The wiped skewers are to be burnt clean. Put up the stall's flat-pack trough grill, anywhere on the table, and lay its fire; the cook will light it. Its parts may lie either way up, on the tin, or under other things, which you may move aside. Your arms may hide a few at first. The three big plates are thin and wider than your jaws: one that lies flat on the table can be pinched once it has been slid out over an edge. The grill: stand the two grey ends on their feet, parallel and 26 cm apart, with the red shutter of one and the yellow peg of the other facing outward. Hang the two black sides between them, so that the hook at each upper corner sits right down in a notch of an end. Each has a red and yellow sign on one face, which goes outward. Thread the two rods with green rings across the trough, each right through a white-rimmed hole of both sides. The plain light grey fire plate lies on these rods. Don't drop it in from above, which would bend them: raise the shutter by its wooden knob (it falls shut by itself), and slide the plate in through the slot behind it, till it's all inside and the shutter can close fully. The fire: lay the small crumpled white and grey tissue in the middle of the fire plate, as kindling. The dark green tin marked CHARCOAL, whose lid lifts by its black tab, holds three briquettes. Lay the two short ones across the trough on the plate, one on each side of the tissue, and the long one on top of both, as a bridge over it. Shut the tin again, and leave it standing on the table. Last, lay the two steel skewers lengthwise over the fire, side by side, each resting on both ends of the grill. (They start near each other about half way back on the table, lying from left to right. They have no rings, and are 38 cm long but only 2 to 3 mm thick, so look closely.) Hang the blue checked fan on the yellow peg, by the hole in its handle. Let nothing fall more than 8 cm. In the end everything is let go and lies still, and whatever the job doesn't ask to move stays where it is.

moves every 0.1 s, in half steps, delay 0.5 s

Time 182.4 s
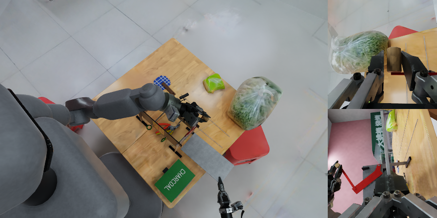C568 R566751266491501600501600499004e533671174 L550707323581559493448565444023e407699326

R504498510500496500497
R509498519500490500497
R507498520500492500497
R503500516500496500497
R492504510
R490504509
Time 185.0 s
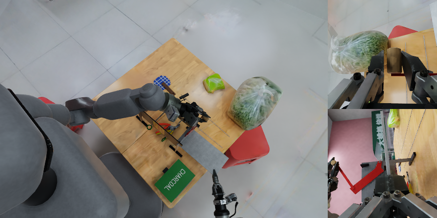C568 R559750274490500600502600500004e533670173 L550707323581559493448565444023e407699326

hold
hold
hold
hold
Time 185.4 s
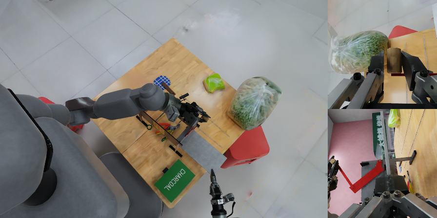C568 R557750275492499600501600501004e532670171 L550707323581559493448565444023e407699326

R482500513
R466500531499500501497
R454496541
R454494541
R454494539500500503497
R453496540
R451494541
R454496541500500503497
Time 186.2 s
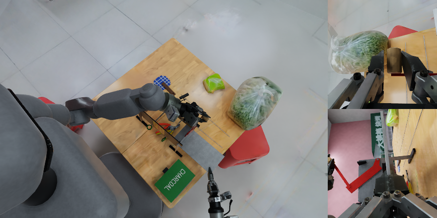C568 R554751278492501600501600499004e532669171 L550707323581559493448565444023e407699326

R452496543e483516496
R452496543e482518498
R452496543
R451496541
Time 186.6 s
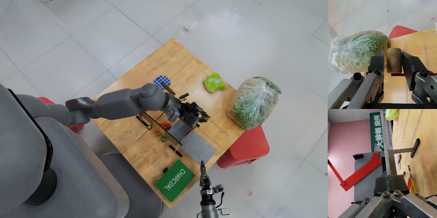C568 R545751286493502600501600498004e531670170 L550707323581559493448565444023e407699326

R467496527
R472496523
R473500524
R467498527
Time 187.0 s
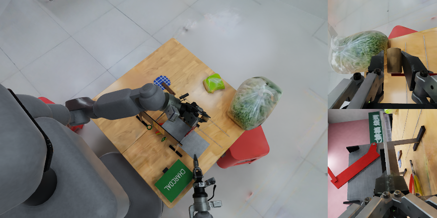C568 R537751293493502600500600498004e528672170 L550707323581559493448565444023e407699326

R476496519
R481498515
R482500513
R479500513
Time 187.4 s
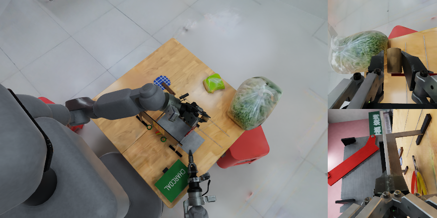C568 R531750299493502600500600498004e527674171 L550707323581559493448565444023e407699326

R484500509
R484502509499498499497
R484502512
R482500513
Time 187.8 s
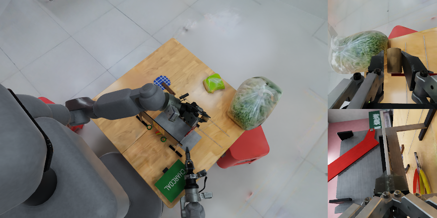C568 R528750302493502600500600498004e526675172 L550707323581559493448565444023e407699326

R487502509
R491500505
R493500504
R493500504
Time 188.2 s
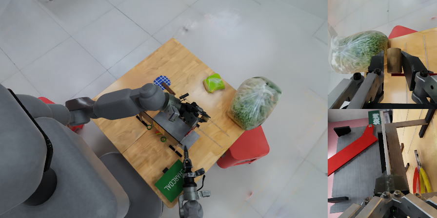C568 R526750304493503600500600497004e526676172 L550707323581559493448565444023e407699326

R494500503
R494500503
R494500503
R496500501
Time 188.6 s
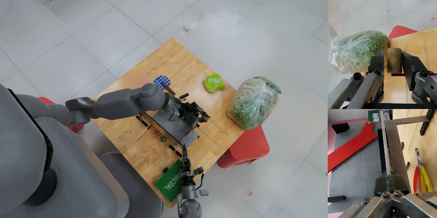C568 R525750305493503600501600497004e526676172 L550707323581559493448565444023e407699326

hold
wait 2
R499500501500500500518
R499500501500500500518
R500502500500500500515
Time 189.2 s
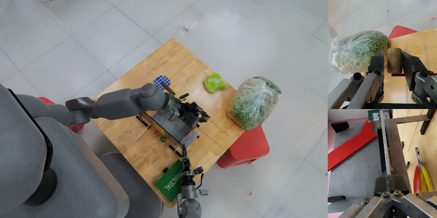C568 R524750305493503600501600497004e526677173 L550707323581559493448565444023e407699326

R504502499500500500505
R504504499
R504504499
hold
R524502479
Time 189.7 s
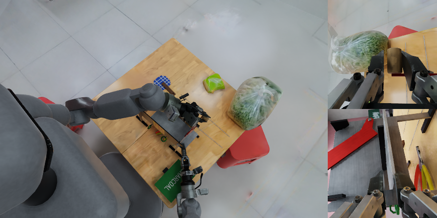C568 R523750305492502600500600498018e526677173 L550707323581559493448565444023e407699326

R546502459
R555496456499500490500
R546486467501498483500
R526474487506492473495
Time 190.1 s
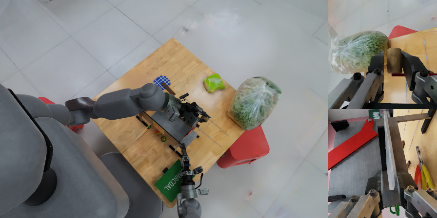C568 R524750305492502600500600498020e526677173 L550707323581559493448565444023e407699326

R517474501508490464495
R514484506508490461494
R511496506506490462500
R510502505508490464495
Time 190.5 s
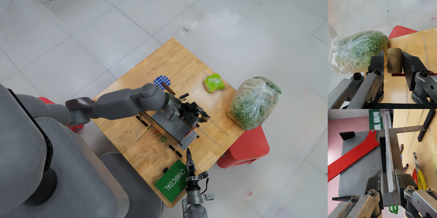C568 R530750299491502600504600498020e528674171 L550707323581559493448565444023e407699326

R507500507508490464500
R508504509508490464495
R508502509508488464500e502508514
R510502508508490464500
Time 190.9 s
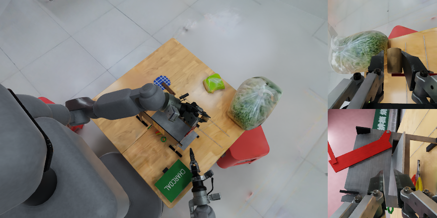C568 R533746299484500599529596505015e530672172 L550707323581559493448565444023e407699326

R515498508509492462500
R511500509509490462500
R509500510508490464500
R508500509508490464492
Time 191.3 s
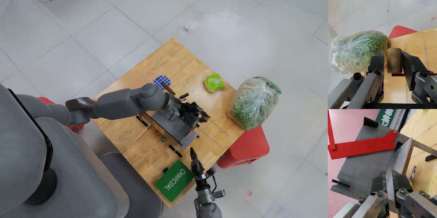C568 R533746300475500597552584513010e532673175 L550707323581559493448565444023e407699326

R508500509506488462492
R508502509506488462500
R510500508509490462500
R511502506508490464500
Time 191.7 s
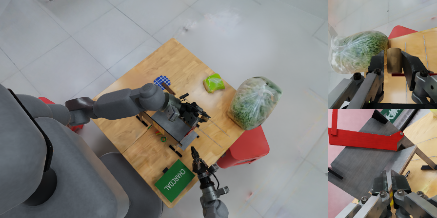C568 R535747301468502595572566523008e533673178 L550707323581559493448565444023e407699326

R508502506508490464500
R510504508509490462500e500504506
R508512506508490464500e494510505
R508520515507492466500
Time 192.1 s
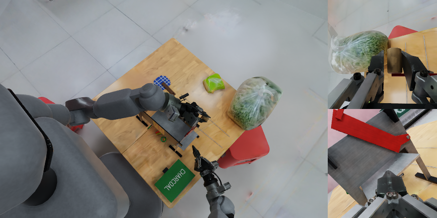C568 R536747303462506592583546531000e535673181 L550707323581559493448565444023e407699326

R498528518506492471500
R486518523504496483500
R479506524e481522503
R479502516e479522497
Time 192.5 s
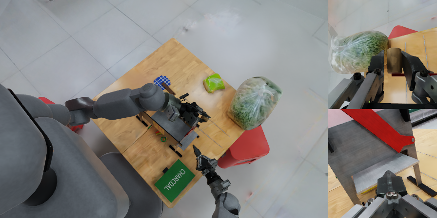C568 R537748304456513589589516542000e537672183 L550707323581559493448565444023e407699326

R484498515
R485500511
R484498512
R485500511
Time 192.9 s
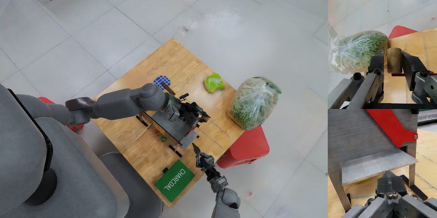C568 R536753308455518587589500546000e536674185 L550707323581559493448565444023e407699326

R487500506e482518498
R487500506e479518495
R488494508
R490492509
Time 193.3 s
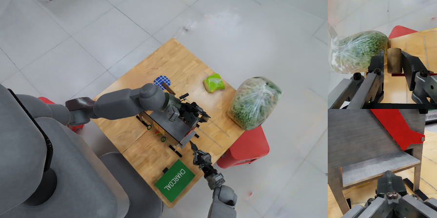C568 R533753311455518588589499546000e533677185 L550707323581559493448565444023e407699326

R493496504
hold
hold
hold
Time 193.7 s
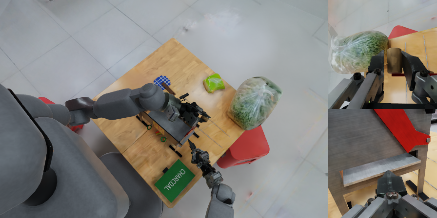C568 R531752312455518587589500546000e531679185 L550707323581559493448565444023e407699326

R496502501
R493502504
R490502507
R488502508
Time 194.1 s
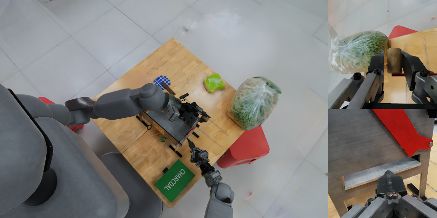C568 R530752313455518588589500546000e531679185 L550707323581559493448565444023e407699326

R488502508e484516501
R487502506e482516500
R491502505
R496502501
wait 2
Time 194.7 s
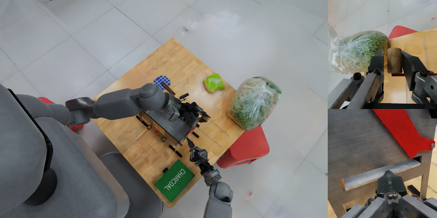C568 R529752314455518588589499546000e530680185 L550707323581559493448565444023e407699326

hold
R514502485
R528500472
R547488460 L487502485
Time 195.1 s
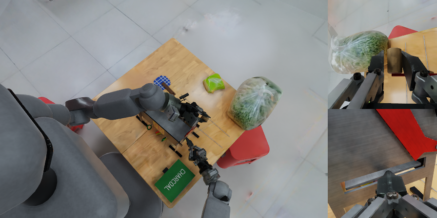C568 R528752315455518588589500546000e529681185 L550707323581559493448565444023e407699326

R556474455 L470502470
R558468453e501484472 L462504461
R536480471e492498483 L459508454
R516492491 L453514448
L467512463
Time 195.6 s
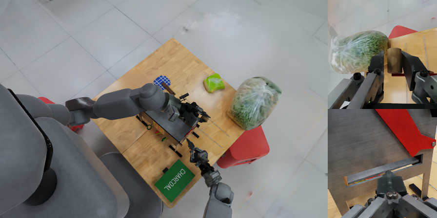C568 R529752313454517587589500546000e529681184 L550707323581559493448565444023e407699326

L469516466
L462524461
L468522464e464508463
Re487512501 L472524469e467508460
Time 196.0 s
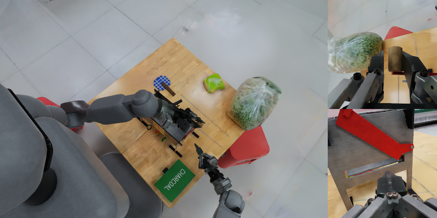C568 R539747305455518587589500546000e529678180 L542708316581559494449565444023e400701323

Re484514501 L475524472
R503498503 L472530469
R501500499 L477526475
L483522481
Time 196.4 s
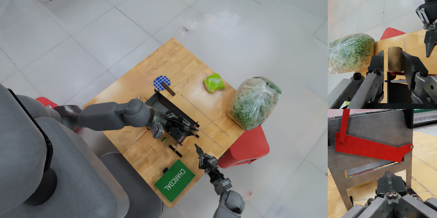C568 R539747305455518588589500546000e529678180 L536712308581559494448565444023e392702319

L485520484e479502473
L488516487e483502472
Re486514502 L492510491
Re484514501 L494506497
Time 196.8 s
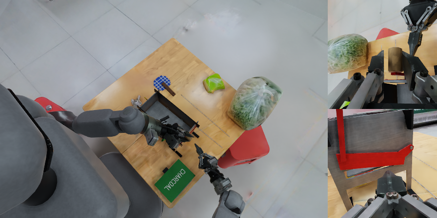C568 R539747305455517588589500546000e527680180 L531717303581559494449565444023e385703312

L494506497
L493510495
L493510495
L493512493
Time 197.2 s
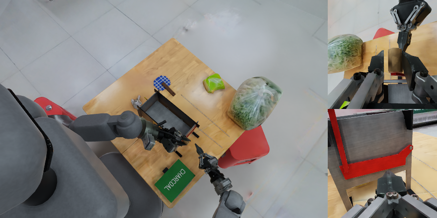C568 R539747305455518588589500546000e527680180 L528721300580559493448564444023e382703309

L495510494
Re489510502 L496508496
Re489510502 L497504500
L499504501
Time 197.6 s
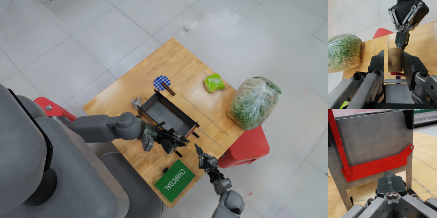C568 R539747305455517588589500546000e526681180 L527722299581559493449564444023e380702307

L499504501
hold
hold
hold
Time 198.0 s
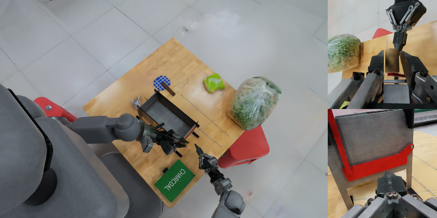C568 R539747305455518587589500546000e525682180 L527723299581559493449565444023e379702307

hold
hold
L471480504499500501509
L441460510499500501509
L426456540500504508517
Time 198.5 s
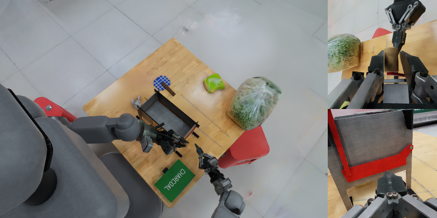C568 R539747305455518588589500546000e524682180 L527723299581559493448565444023e379702307

L424466568499506520512e477482543
L431468597502506523519e497484554
L437468597502508523514
L437476603503508524519
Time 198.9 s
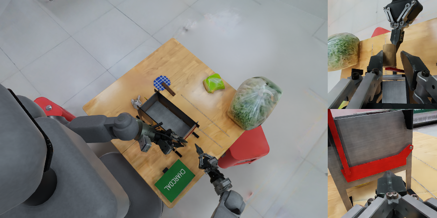C568 R539747305455518588589500546000e524682180 L523722299580560493448564444028e377701308

L437476603503508524513
L435488604501506526516e486438604
L434494603501506526510e479424605
L431508605503508527515
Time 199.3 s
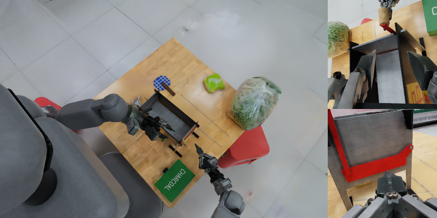C568 R539747305455518588589500546000e524682180 L507717311569571487435553446048e371696318

L434514597501508526511
L443524586499506523508e484436557
L452530573499504520500e482434554
L460530557502502517500
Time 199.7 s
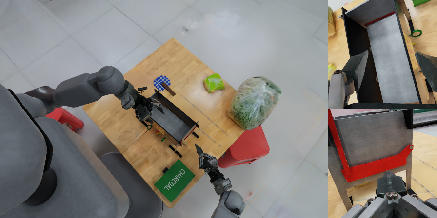C568 R539747305455518588589500546000e524682180 L492715330553583483422540451067e370687335

L470524538501504513500
L471528534499504511500e494462527
L471534540498504513500e493456531
L467560544499504514500
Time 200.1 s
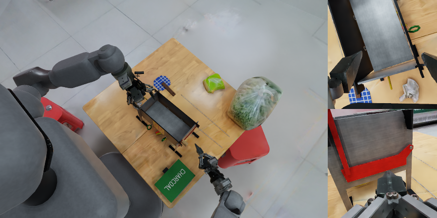C568 R539747305455518588589500546000e524682180 L479719347537591480414526456080e366675348

L470582541499502511500
L467600538498502513500e505492509
L467606535498504513500e514492512
L465600539499504514500
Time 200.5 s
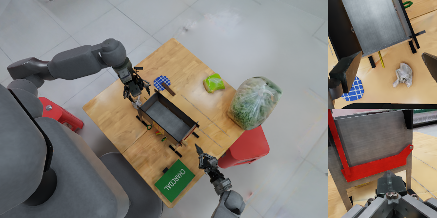C568 R539747305455518588589500546000e524682180 L473725356528594479411518459081e365668354

L470594535499502514500
L479578527498500510500
L482564525498500507500e519496512
L488544519500502506500e516486518
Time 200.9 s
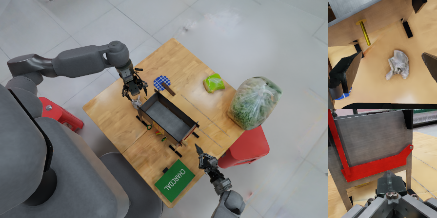C568 R539747305455518588589500546000e524682180 L468739363521595478409511461081e365666356

L488530516
L497514508
L501504501
L504500499
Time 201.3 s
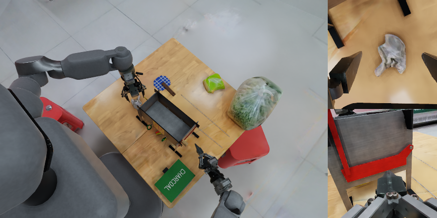C568 R539747305455518588589500546000e524682180 L461759370512597477407503463081e370668356

L504500499
L504498499
L504498499
hold
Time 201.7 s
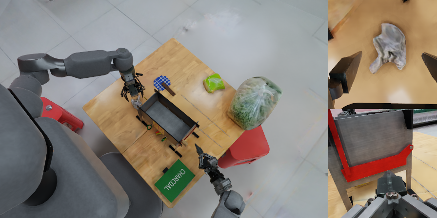C568 R539747305455518588589500546000e524682180 L459764373509597477407500464081e371666358

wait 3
L500514500
L500526500
L499536499
L496536498
L496536498e510498505
L496536501e511498506
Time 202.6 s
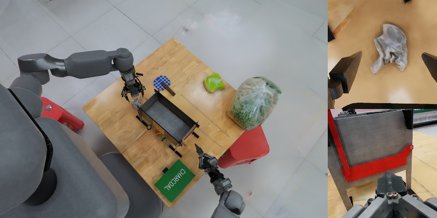C568 R539747305455518588589500546000e524682180 L460764373510597477407501464081e372667358

L493522504500500503494
L497508503501498501494
L500500503500498500488
L500500500500500500488
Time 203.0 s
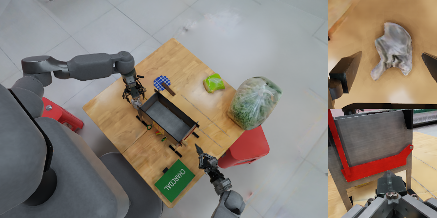C568 R539747305455518588589500546000e524682180 L460769373510597477407501464081e373669358

L499500501500500500488
L499500501500500500488
L499500501500500500488
L499500501500500500488
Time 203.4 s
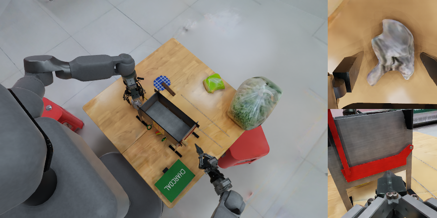C568 R539747305455518588589500546000e524682180 L460774373509597477407500464075e375669358

L499500501500500500488
L499500501500500500488
L499500501500500500494
L500500500500500500494
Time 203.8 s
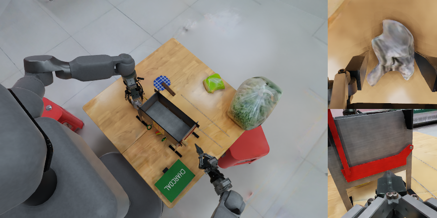C568 R539747305455518588589500546000e524682180 L460774373509597477407500464059e375669358

L500482500500500500494
L500466500500500500504
L506454500
L507452499
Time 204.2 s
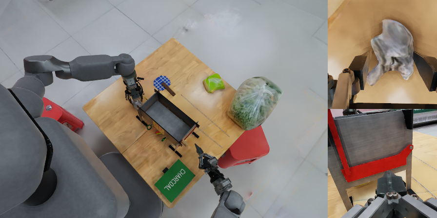C568 R539747305455518588589500546000e524682180 L460774373509597477407500464057e375668358

L506470497
L506488497e498486507
L504498496e501490507
hold
